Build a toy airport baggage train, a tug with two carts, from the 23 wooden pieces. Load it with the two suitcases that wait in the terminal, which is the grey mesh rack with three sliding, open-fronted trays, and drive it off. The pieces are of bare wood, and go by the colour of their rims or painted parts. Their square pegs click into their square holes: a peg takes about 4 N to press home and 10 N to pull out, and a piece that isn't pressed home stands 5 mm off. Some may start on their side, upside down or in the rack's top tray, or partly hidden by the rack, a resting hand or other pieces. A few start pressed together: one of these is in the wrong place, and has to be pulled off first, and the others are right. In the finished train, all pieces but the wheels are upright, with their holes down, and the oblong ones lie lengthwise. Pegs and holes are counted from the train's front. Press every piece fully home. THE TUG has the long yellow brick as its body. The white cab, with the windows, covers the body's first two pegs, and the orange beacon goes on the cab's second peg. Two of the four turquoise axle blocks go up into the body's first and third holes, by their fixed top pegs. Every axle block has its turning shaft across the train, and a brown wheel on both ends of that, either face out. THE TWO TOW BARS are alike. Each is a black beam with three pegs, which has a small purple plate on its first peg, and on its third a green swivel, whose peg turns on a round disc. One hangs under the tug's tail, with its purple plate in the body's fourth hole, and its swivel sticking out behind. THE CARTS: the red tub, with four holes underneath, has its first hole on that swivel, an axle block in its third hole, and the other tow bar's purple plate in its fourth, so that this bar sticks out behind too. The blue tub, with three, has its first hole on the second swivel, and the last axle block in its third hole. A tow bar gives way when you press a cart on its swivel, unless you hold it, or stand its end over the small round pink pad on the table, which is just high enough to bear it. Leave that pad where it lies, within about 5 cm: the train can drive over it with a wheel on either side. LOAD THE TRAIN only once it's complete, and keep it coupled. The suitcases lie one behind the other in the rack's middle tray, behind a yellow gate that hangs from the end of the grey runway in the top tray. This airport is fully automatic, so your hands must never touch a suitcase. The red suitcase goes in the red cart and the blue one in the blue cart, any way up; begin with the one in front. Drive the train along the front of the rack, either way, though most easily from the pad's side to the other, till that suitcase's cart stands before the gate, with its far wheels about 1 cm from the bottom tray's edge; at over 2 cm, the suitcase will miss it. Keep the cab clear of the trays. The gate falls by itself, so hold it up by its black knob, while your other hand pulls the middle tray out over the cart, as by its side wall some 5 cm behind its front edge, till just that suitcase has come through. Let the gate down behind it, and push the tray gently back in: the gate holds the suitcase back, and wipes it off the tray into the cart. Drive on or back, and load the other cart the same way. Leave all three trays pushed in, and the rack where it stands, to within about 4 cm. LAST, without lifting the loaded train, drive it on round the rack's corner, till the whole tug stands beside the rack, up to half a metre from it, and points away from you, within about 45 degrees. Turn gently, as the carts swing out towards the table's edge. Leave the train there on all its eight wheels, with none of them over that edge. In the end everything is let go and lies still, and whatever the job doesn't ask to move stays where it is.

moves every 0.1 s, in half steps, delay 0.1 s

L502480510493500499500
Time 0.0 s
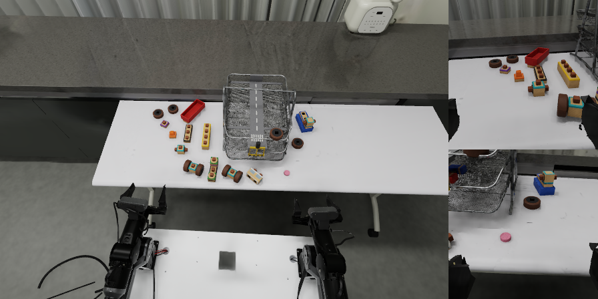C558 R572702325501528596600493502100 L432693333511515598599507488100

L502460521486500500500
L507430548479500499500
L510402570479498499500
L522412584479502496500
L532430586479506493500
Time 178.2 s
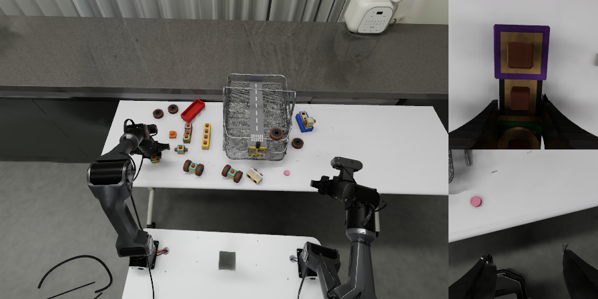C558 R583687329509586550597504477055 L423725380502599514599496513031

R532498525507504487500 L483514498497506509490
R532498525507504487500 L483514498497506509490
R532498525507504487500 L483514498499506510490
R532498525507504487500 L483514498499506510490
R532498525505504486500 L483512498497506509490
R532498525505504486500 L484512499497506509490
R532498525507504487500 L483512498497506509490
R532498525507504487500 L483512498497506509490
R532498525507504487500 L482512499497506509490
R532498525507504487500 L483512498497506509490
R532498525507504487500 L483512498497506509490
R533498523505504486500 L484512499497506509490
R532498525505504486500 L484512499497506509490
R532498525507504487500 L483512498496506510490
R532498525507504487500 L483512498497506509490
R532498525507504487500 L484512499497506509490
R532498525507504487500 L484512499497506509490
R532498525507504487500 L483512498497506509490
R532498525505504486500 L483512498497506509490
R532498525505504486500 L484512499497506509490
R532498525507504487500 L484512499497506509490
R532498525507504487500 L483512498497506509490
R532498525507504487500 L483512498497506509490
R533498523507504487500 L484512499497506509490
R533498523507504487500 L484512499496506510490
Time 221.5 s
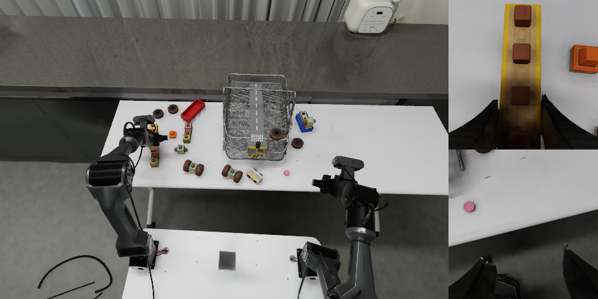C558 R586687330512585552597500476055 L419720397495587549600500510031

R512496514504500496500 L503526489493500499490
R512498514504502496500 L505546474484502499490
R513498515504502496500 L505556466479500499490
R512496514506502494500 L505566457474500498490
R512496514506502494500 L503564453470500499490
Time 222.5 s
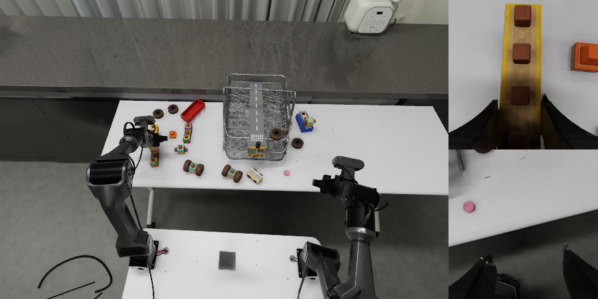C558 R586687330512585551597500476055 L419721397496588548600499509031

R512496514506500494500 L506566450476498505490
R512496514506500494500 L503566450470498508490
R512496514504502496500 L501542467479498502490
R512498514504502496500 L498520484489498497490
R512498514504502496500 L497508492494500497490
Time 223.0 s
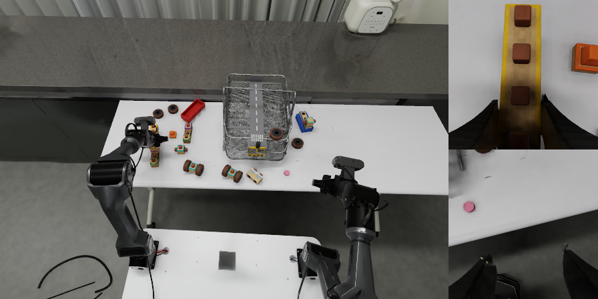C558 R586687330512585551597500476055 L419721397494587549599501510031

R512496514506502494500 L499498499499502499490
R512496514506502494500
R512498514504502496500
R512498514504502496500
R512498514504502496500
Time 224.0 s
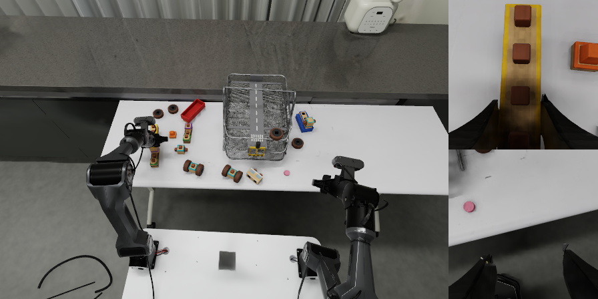C558 R586687330512585552597500476055 L419721397495587549600500509031

R512498514504502496500
R512498514504500496500
R512496514506502494500
R512496514506502494500
R512498514504502496500
R510498515504502496500
R510498515503500494500
R510498515504500496500
R512496514506502494500
R512496514506502494500
R512496514504502496500
R512498514504500496500
R512496514506500494500
R512496514506502494500
R512498514504502496500
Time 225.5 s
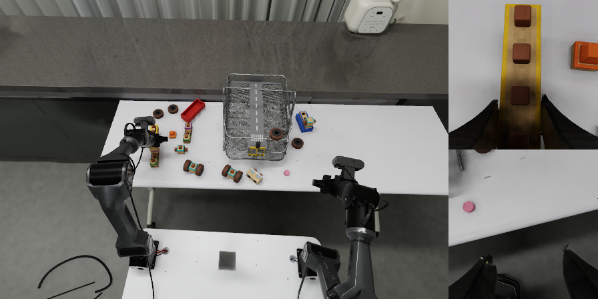C558 R586687330512585551597500476055 L419721397495587548600500509031

R510498515504502496500
R510498515504500496500 L500488500
R510496515506502494500 L500478500
R510496515506502494500 L503460500
R510496515504502496500 L506442503
R512498514504502496500 L528436488506504500490
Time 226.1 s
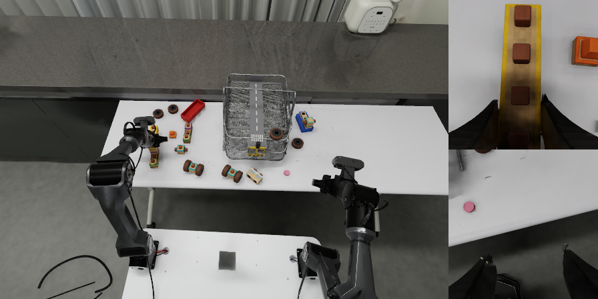C558 R586687330512585551597501476055 L419720396495589545600500509031

R512496514506500494500 L547440473507508501490
R512496514506500494500 L564456456506512500490
R513496515506502494500 L569470445504514501490
R514498514504502496500 L558480450504512501490
R513498515504502496500 L551484452504512501490
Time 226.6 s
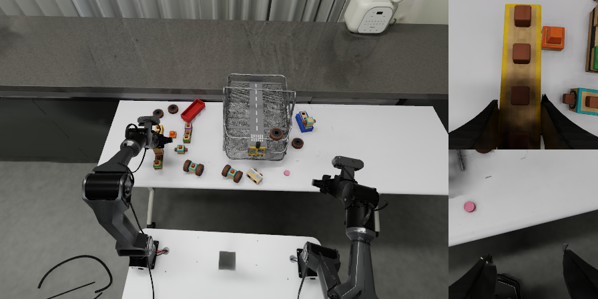C558 R586687330512585551597500476055 L429712387499589546600499504031

R512496514506502494500 L544486456506510503490
R512496514506502494500 L540486461506510503490
R510496515504500496500 L535488469506510503490
R510498515504500496500 L525490482507508501490
R510496515506502494500 L519492485507508501490
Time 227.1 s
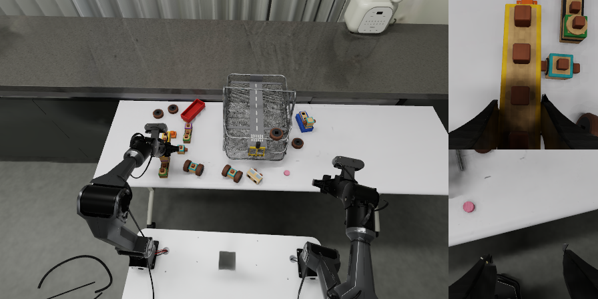C558 R586687330512585551597500476055 L436711379501589546600499500031

R512496514506502494500 L517494488506506503490
R510496515504502496500 L517494491506506503490
R512496514504500496500 L515494493507506501490
R512496514506500494500 L515496493507506501490
R512496514506502494500 L515496493507506501490
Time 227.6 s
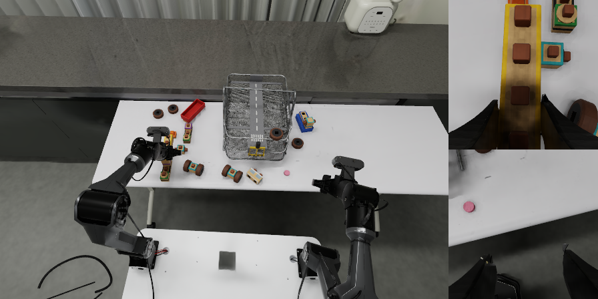C558 R586687330512585551597500476055 L438710375502589546600499498031

R512496514504502496500 L517494494506506500490
R510498515504502496500 L513494498504506501490
R510496515504500496500 L509496503504504501490
R510496515506500494500 L507498504504504501490
R512496514506502494500 L504498504504504501490
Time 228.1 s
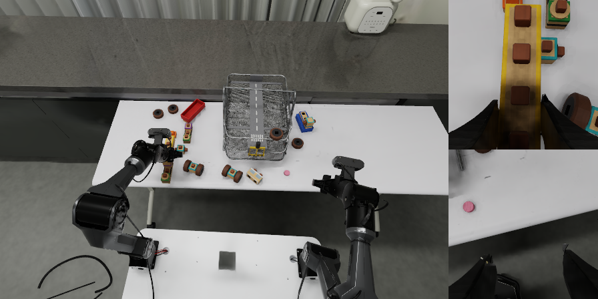C558 R586687330512585551597500476055 L440710373503588547600499496031

R512496514506502494500 L504498504504504501490
R510496515504502496500 L504498504504504501490
R510498515504502496500 L504498504504504501490
R512496514504502496500 L506498506504504501490
R512496514506500494500 L506498506504504501490
R512496514506500494500 L506498506504504501490
R512496514504502496500 L506498506504504501490
R512496514504502496500 L506498506504504501490
R512496514506502494500 L504498504
R512496514506502494500 L503498506
R512496514504502496500 L502500504
R512498514504502496500
R512498514504502496500
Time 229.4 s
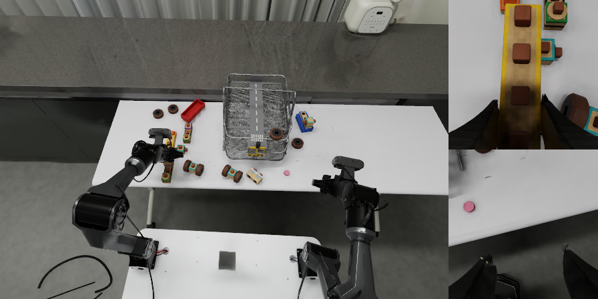C558 R586687330512585551597500476055 L440710374503588548600499496031

R512496514504502496500
R512496514506502494500
R512496514506502494500
R512496514504502496500
R512498514504500496500
R512498514504500496500
R512496514504502496500
R512496514506502494500
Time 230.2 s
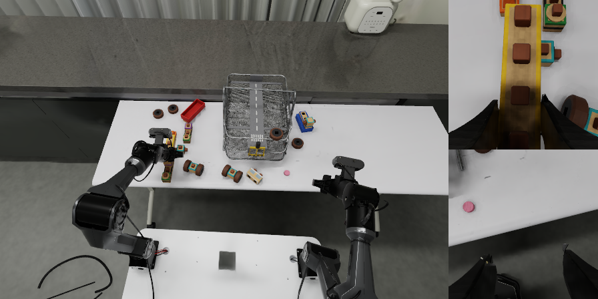C558 R586687330512585551597500476055 L440709374503587549600499495031

R512496514506502494500
R510496515504500496500 L507506498
R510498515504502496500 L514510500
R510498515504502496500 L525518499
R512496514506502494500 L528522499
R512496514506502494500 L527524498
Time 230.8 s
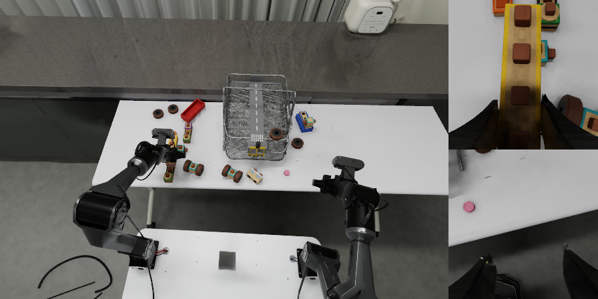C558 R586687330512585552597500476055 L443711374503587549600500493031

R512496514506502494500 L521522498499496501490
R512498514504502496500 L517518497
R512498514503500494500 L513514498
R512498514504500493500 L507514498
R512496514506502494500 L501518499
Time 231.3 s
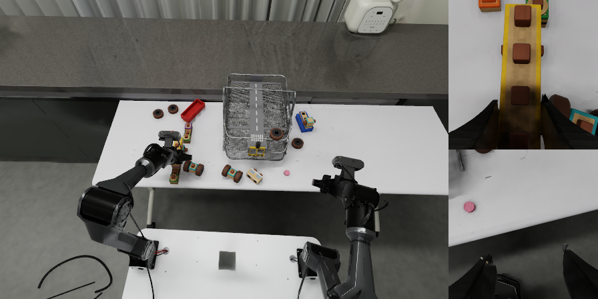C558 R586687330512585552597501476055 L448714374502587550600501494031

R512496514504502496500 L499520499
R513498515504502496500 L497520497
R512498514506500494500 L497514497
R512496514506502494500 L497510497
R512496514504502496500 L497506497
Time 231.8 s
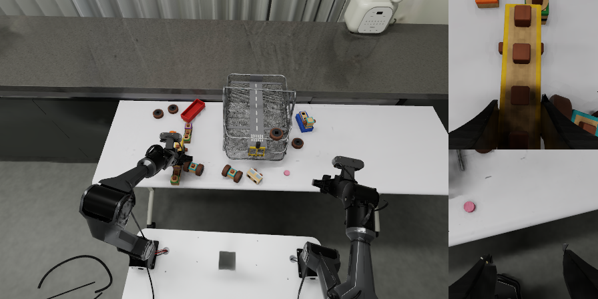C558 R586687330512585552597501476055 L448716374502587550600501494031

R512498514504502496500 L497506497
R513498515504500493500 L497506497
R512496514506502494500 L497506497
R512496514504502496500 L497506497
R512498514504502496500 L497506497
R512498514504500493500 L497504497
R512496514506502494500 L497502497
R512496514504502496500
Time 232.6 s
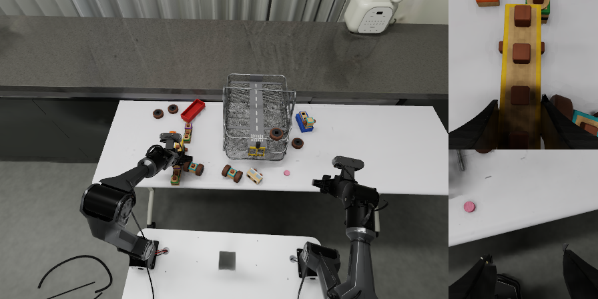C558 R586687330512585552597500476055 L448717374502587549600501495031

R513498515504502496500
R512498514506502494500
R512496514506502494500
R512496514504502496500
R513498515503502494500
R513498515504500493500
R512496514506500494500
R512496514506500494500
R512496514506502494500
R513496515506502494500
R512498514504502496500
R512498514504502496500
R512498514504502496500
R513496515506502494500
R512496514506502494500 L501502499
R512496514504502496500 L501504499
R512498514504502496500 L500506500
R513498515506502494500 L501508501
R512496514506502494500 L501508501
R512496514504502496500 L503506503
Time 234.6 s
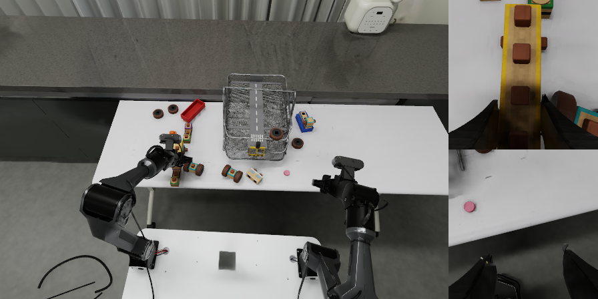C558 R586687330512585552597501476055 L447718373501588548600501496031

R513498515504502496500 L504506504
R512498514503500494500 L504506504
R512496514506502494500 L504506504
R512496514506502494500 L504506504
R512496514506502494500 L504506504
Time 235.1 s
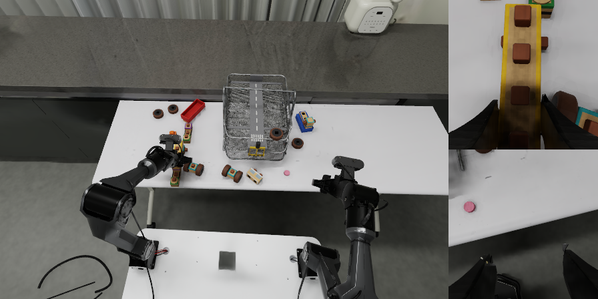C558 R586687330512585552597501476055 L447718373501587549600501496031

R512498514504500496500 L503506503
R513498515503502494500 L503504500
R513498515504502496500 L503504500
R512496514506502494500 L501504499
R512496514506500494500 L501504499
R512496514506502494500 L501504499
R512496514504502496500 L503504500
R512498514504502496500 L503504500
R512498514504500496500 L501504499
R512496514506502494500 L501504499
R512496514506502494500 L501504499
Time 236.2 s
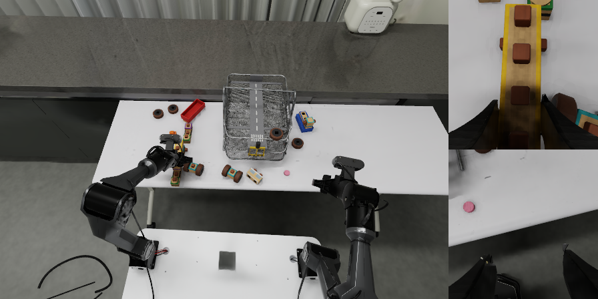C558 R586687330512585551597500476055 L447718373502587549600501495031

R512496514504502496500 L501504499
R512498514504500496500 L501504499
R510498515504500496500 L501504499
R512496514504502496500
R512496514506502494500
R512496514506502494500
R510496515504502496500 L501496501
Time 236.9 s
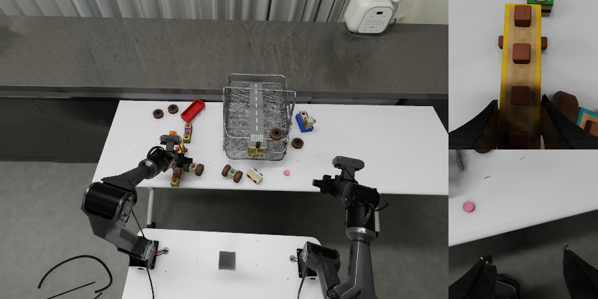C558 R586687330512585551597500476055 L447719373502587549600501495031

R510498515504502496500 L500496503
R510498515504502496500 L500496503
R512496514506500494500 L501496501
R512496514506500494500
R512496514506500494500
R512498514504502496500
R512498514504502496500 L500500503
R512498514504502496500
R512496514504502496500 L500504503
R512496514504502496500 L500506503
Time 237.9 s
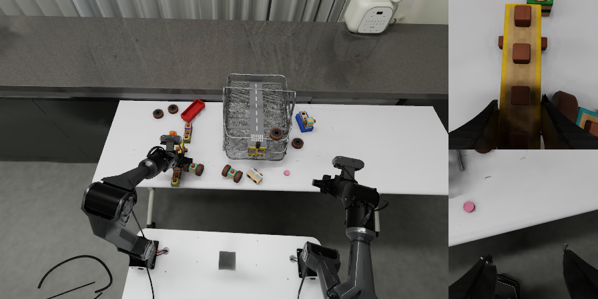C558 R586687330512585552597500476055 L447719373502587549600501495031

R512496514506502494500 L500504503
R512496514506502494500
R512496514504502496500
R512498514504502496500
R512498514504502496500
R512496514504502496500
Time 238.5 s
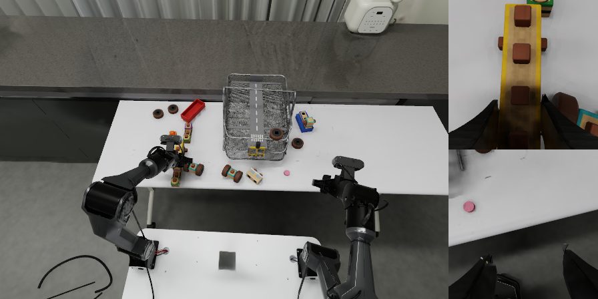C558 R586687330512585552597500476055 L448720373502587549600501495031

R512496514506502494500
R512496514506502494500
R512496514504502496500
R512498514504502496500
R512498514506500494500
R512496514506502494500
R512498514504502496500
R512498514504502496500
R512498514503500494500
R512498514504502496500
R512496514504502496500
R512496514506502494500
R512496514506502494500
R512496514504502496500
R512498514504502496500
R512498514504502496500
R512496514506502494500
R512496514506502494500
R512498514504502496500
R512498514503500494500 L500500497
R512498514503500494500 L501500496
R512496514506502494500 L501502496
R512496514506502494500 L500502497
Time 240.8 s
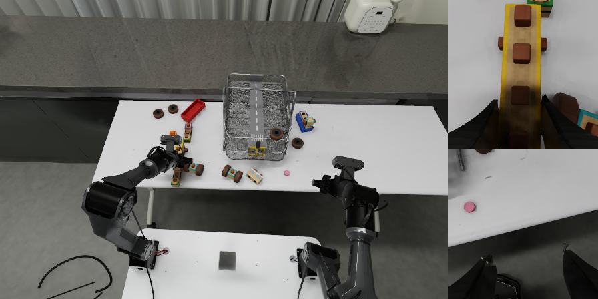C558 R586687330512585552597501476055 L448720373502587549600501495031

R512496514506502494500
R512498514504502496500
R513498515503502494500
R513498515503502494500
R512496514506500494500
R512496514506500494500
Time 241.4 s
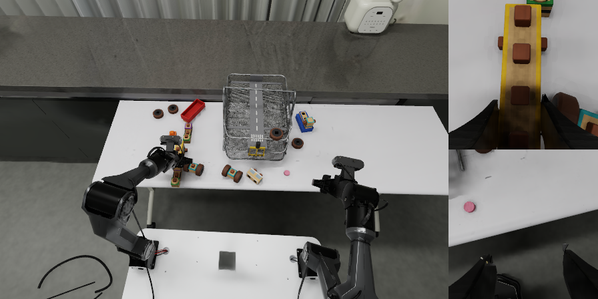C558 R586687330512585552597501476055 L447720373502587549600501495031

R512496514506500494500
R512496514506502494500
R513496515504502496500
R512498514504502496500
R512498514504502496500
R512496514506502494500
R512496514506502494500
R512496514504502496500
R512498514504502496500
R512498514504500496500
R512496514506502494500
R512496514506502494500
R512498514504502496500
R512498514504502496500
R512498514503500494500
R512498514504502496500
R512496514504502496500
R512496514506502494500
R512496514506502494500
R512496514504502496500
R512498514504500496500
R512498514504500496500 L500502500
R512496514504502496500 L500506500
R510496515506502494500 L500508500
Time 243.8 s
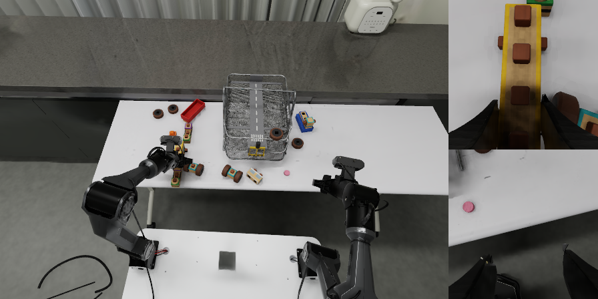C558 R586687330512585551597500476055 L448720373502587549600501495031

R512496514506502494500 L500510500
R510496515504502496500 L490530482489498503490
R512498514503502494500 L481552462479494508490
R512496514506502494500 L473562450472492509490
R512496514506502494500 L467572439466492512490
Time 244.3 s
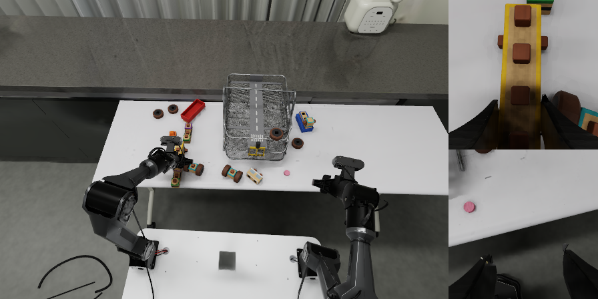C558 R586687330512585552597501476055 L447721373501587549600501495031

R512496514506500494500 L467566439464492512490
R512498514503500494500 L467568433458492512490
R512498514503500494500 L464568436462492516490
R512496514504502496500 L460570437468492522490
R512496514506502494500 L459572439474490519490
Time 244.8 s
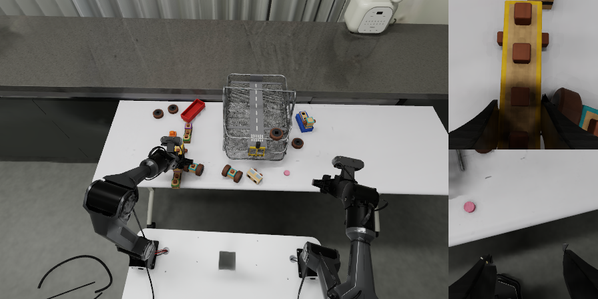C558 R586687330512585552597501476055 L447722372500588547600502496031

R512496514506502494500 L456574439476490513490
R512496514506500494500 L462574436469492506490
R512498514503500494500 L470570436463494501490
R513498515503500494500 L481546459475498503490
R512498514504502496500 L493524485489502506490
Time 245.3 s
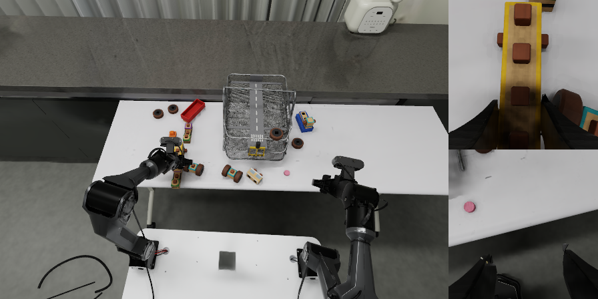C558 R586687330512585552597501476055 L447722372502587549600500497031

R512496514506502494500 L497512494497502506490
R512496514506502494500 L503500506503502503490
R512496514506502494500 L500502503
R512496514506500494500 L499504501
R513498515503500494500 L499504501
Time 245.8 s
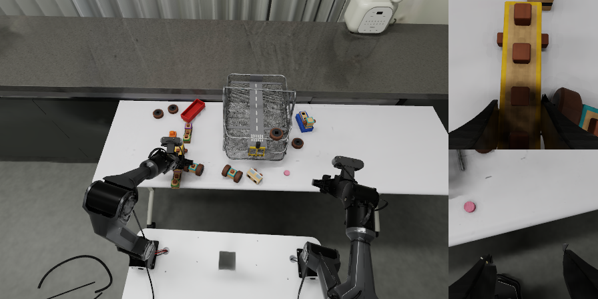C558 R586687330512585552597501476055 L447722372501587549600502495031

R513498515503502494500 L497504503
R512496514506502494500 L497504503
R512496514506502494500 L499504501
R512496514506500494500 L499504501
R513496515506502494500 L499504501
R514498514504502493500 L497504503
R513498515504502496500 L497504503
R512496514504502496500 L499504501
R512496514506502494500 L499504501
R512496514506502494500 L499504501
R512496514506500494500 L499504501
R512498514503500494500 L499504501
R513498515503502494500 L499502501
R513498515504502496500 L499502501
R512496514506502494500 L500502503
R512496514506500494500 L499502501
R512496514506502494500 L499504501
R512496514506502494500 L499504501
R512498514504502496500
R513498515503500494500
R513498515503500494500
R512496514506502494500
R511494532507492496518 L497488503
R510492551507484496518 L496474504
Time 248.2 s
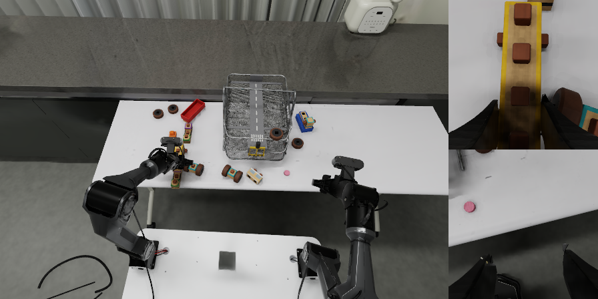C558 R586687330512585551597500476059 L447722372501587549600502495031

R509500578511472497510 L499452501
R509506595515466495500 L501432499
R510504579515474495500 L504434501
R510512573514476497500 L508418497510500496490
R510514573514476497500 L511404488513500495490
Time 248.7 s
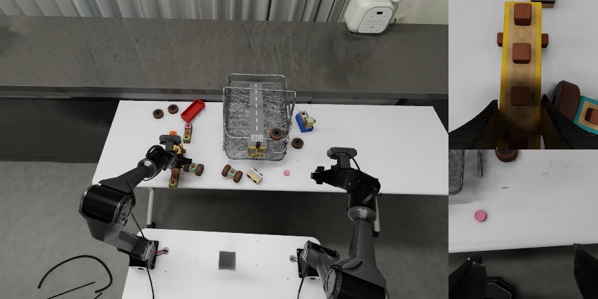C558 R585691342500584554600502496073 L446717370499589545600504495031

R510518573515476495500 L514400483513500495490
R510520573515476495500 L515396478514500494490
R512520575517478497500 L515398473514498494490
R509518572516478498500 L513400471514498494490
R509520575516476498500 L529402487517494494490
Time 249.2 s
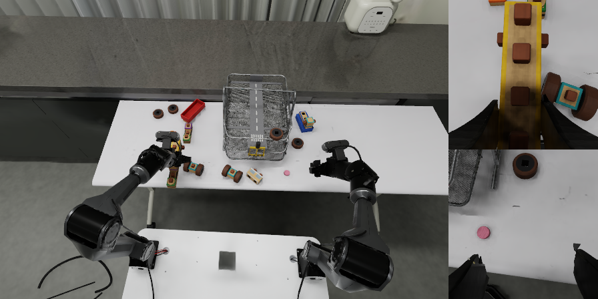C558 R585697355489582557599503515073 L448702364499588548600503496031

R508520576514474500500 L542402502522492494490
R509518569513478498500 L544410512522492494490
R507516568514478500500 L546408519527492492490
R506514566514478500500 L551408521528490491490
R504512568514476500500 L556404523531490488490
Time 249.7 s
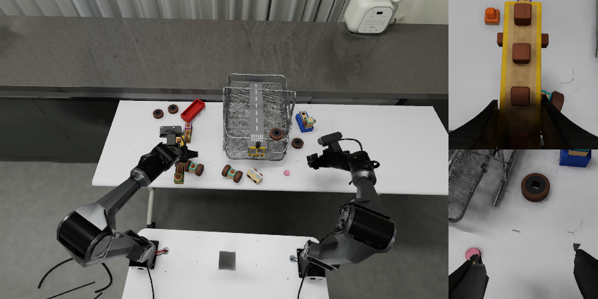C558 R586705368477578558594503534073 L457688364499583556600500502031

R502510568514476500500 L557404521532488486490
R499508568516474501500 L554408518531488485490
R496506565514474502500 L553408517531488485490
R491494541511482503500 L533430515522492491490
R488496538510480504500 L526436514521494492490
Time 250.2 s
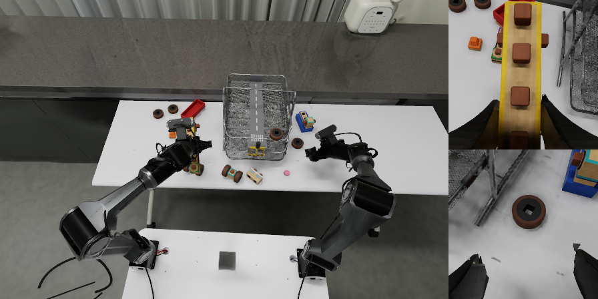C558 R588712382468575557587499550073 L469674366502573568599489509031

R485498539511480505500 L520440511520494494490
R483498541511478505500 L521438509521496492490
R482494536511480505500 L519440509521496492490
R482482524509486505500 L510448510518498495490
R481478517509488505500 L502458513514498500490
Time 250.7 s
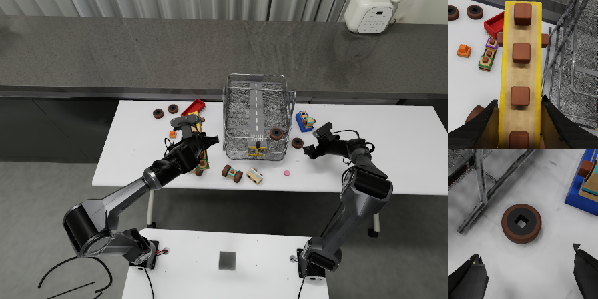C558 R588719390462574555580497560073 L475669365504568573598482512031

R481476515509490505500 L496464513513498501490
R478476515510490507500 L495466511511500503490
R478476515510490507500 L495466511513500504490
R479474513509490508500 L493466510513500504490
R479472513507490507500 L493466510511500503490
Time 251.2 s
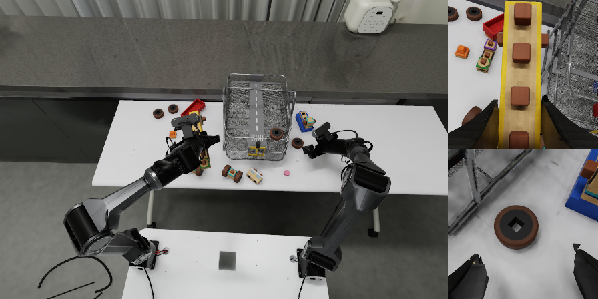C558 R588723393459573554578496563073 L475668366504567574597481512031

R478470512507490507500 L493466510511500503490
R476464508509492505500 L493466510511502503490
R477460503509494505500 L493466510511502503490
R479458502507494507500 L495466511511500503490
R479458502507496507500 L495466511511500503490
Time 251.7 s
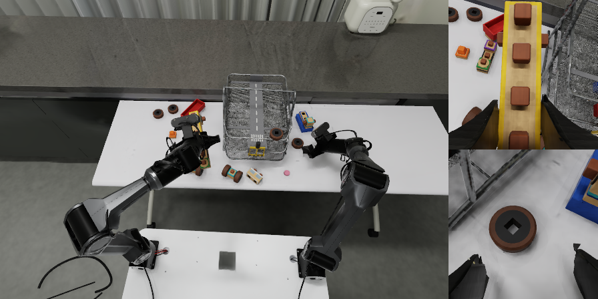C558 R589725395458573554576496565073 L475668366504567574597481512031

R477458501507496507500 L493466510511500503490
R477458501507496507500 L493466510511502503490
R479458499507496507500 L493466510511502503490
R479458499507496507500 L493466510511500503490
R479458499507496507500 L493466510511500503490
R477458501507496507500 L493466510511500503490
R477458501507496507500 L495466511511502503490
R482462499506496506500 L495466511511502503490
R484464499506496506500 L495472509510502501490
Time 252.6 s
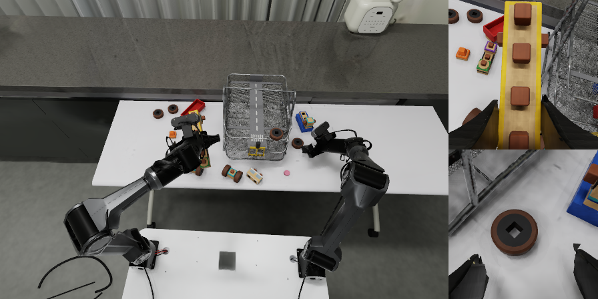C558 R588724395456572554576497565073 L475667366503567574597481513031

R486464500507498504500 L495474509510500501490
R486466500506498503500 L495476509509500503490
R486466500506498503500 L496476507509502503490
R487466499506498503500 L494476506507502501490
R487468499506498503500 L494476506507500501490
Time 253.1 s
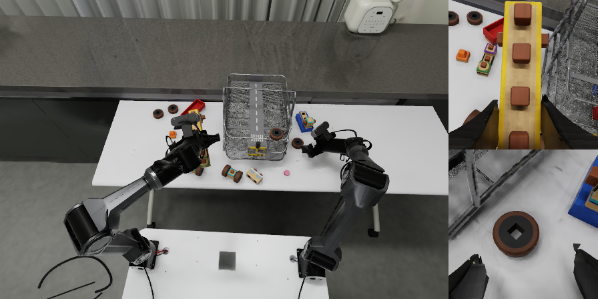C558 R587723395456572554575497566073 L475667366503566575597481512031

R489468500506498503500 L496476507507500501490
R489468500506498503500 L494476506507500501490
R487468499504498504500 L494478506507502501490
R487468499504498504500 L494480506507502501490
R487468499504498504500 L494480506507502501490
R487468499506498503500 L496480507507502501490
R487468499506498503500 L496480507507502501490
R490474499 L496480507507502501490
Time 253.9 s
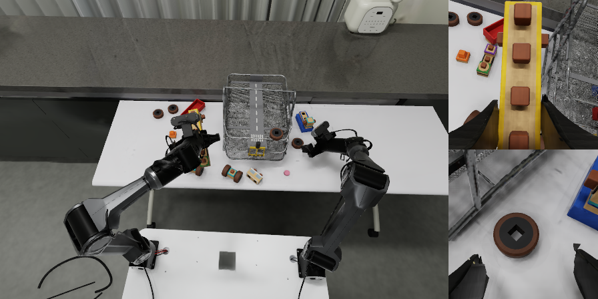C558 R587722395456572554575496566073 L475666366503566575597481512031

R490480499 L497480506507502501490
R490480499 L497480506507502501490
R490480499 L496480504507500501490
R490480499 L494480506507500501490
R482486502503498506500 L496480504507500501490
R476490505502498507500 L496482504506500500490
R476494505500498506500 L496482504506500500490
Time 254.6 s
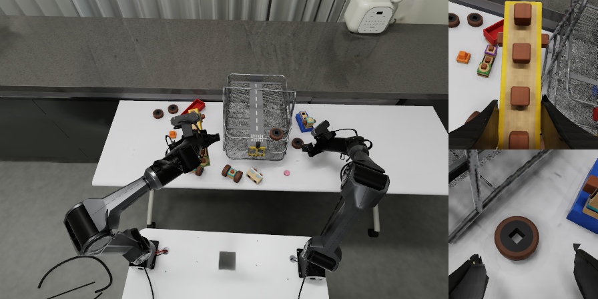C558 R586721395455571555575496566073 L475666366503566575598482512031

R480500503 L496482504506500500490
R485506505 L496482504506500500490
R486510506499502504500 L496482504506500500490
R487514507 L496484504506500500490
R493510507 L497488503
